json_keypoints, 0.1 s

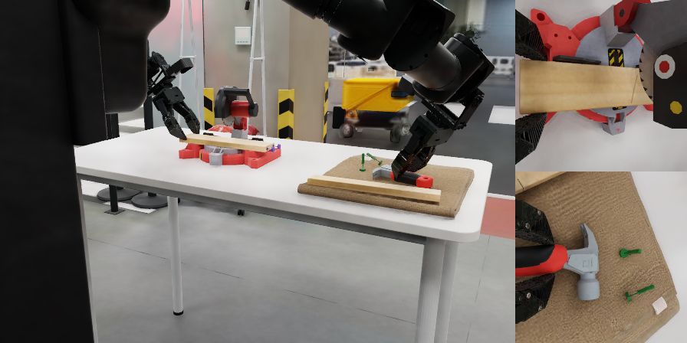R 479 -457 26, 23 44 -87, 89 -46 0, 37. L 485 170 51, 1 -57 -82, -100 -1 0, 61. Camera -664 -673 349, 85 46 -27, 47 -88 0
{"right": {"points": [451.7, -509.9, 129.6, 453.9, -443.4, 25.8, 504.6, -469.7, 25.7]}, "left": {"points": [484.2, 238.3, 149.1, 444.5, 169.5, 50.5, 525.4, 170.4, 50.5]}}

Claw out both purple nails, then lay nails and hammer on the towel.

{"right": {"points": [451.6, -511.4, 149.7, 470.3, -453.6, 45.8, 488.0, -462.8, 45.7]}, "left": {"points": [484.1, 238.2, 149.0, 464.9, 169.6, 50.5, 504.9, 170.0, 50.5]}}
